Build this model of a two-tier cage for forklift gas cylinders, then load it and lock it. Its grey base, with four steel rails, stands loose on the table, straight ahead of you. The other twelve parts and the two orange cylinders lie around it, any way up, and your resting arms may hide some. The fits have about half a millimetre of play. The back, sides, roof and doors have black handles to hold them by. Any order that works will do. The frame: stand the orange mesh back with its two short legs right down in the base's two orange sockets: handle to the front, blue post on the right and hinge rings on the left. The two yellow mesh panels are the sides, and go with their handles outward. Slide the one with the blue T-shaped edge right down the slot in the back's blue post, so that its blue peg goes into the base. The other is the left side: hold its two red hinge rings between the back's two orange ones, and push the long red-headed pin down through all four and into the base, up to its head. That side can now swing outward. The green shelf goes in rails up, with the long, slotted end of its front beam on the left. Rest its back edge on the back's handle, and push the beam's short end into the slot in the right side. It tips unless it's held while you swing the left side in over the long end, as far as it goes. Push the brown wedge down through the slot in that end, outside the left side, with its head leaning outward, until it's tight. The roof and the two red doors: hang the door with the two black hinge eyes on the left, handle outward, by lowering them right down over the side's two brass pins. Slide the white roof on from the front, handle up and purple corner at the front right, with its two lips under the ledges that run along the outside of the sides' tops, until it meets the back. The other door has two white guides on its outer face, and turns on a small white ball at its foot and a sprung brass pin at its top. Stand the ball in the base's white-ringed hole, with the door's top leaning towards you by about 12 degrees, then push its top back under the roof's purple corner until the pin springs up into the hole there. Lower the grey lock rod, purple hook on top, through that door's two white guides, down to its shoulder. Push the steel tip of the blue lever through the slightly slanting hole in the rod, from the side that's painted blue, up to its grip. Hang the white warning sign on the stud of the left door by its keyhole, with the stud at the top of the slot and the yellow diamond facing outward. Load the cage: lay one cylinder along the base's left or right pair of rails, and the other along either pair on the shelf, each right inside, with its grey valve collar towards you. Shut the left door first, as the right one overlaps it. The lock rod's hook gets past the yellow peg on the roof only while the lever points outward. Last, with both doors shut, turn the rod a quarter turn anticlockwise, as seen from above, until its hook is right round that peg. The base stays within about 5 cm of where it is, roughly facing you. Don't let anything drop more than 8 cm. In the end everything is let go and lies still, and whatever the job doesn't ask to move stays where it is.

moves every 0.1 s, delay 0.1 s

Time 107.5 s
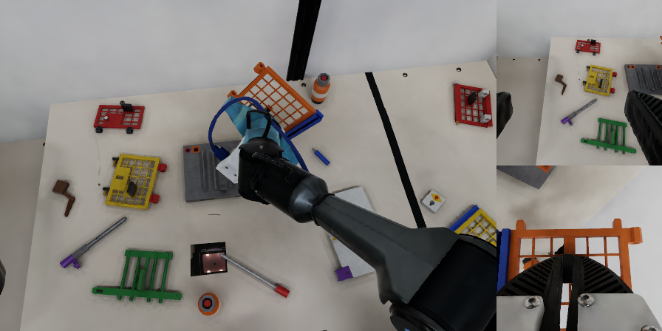C565 R503645346506564577422455544008 L418586266494562579599496510097

R475501488503481481492
R474501487503481481492
R474501487503481481492
R474500486503480481492
R475499486504480481492
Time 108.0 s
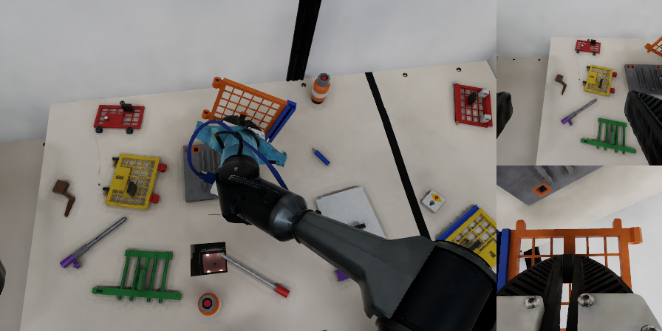C565 R492646341499560580405474518008 L418586266494562579599496510097

R476500487504482482492
R479501488504484484492
R484502490503487487492
R489504494503491490492
R493506496502493492492
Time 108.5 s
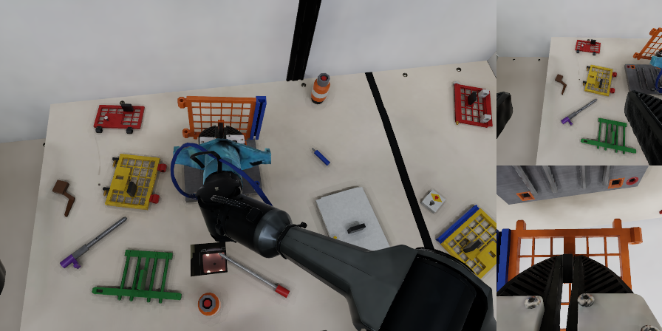C565 R483646337492558581400493495008 L418586266494562579599496510097

R495508497502495493492
R497508497501496494492
R498508498501497496492
R498508498501498497492
R499507498
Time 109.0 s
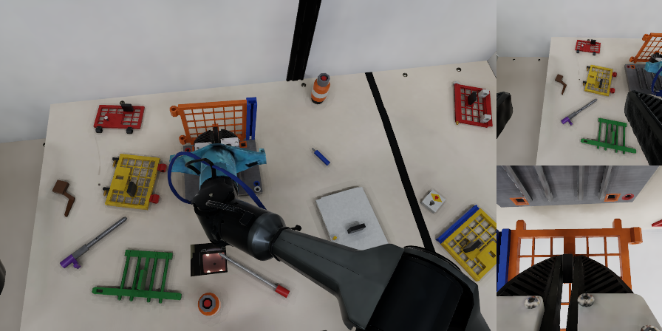C565 R481649337490557582401499489008 L418586266494562579599496510097

R500505498
R500502498
R501501498
R501500498
R501500498
R501500498
R501500498
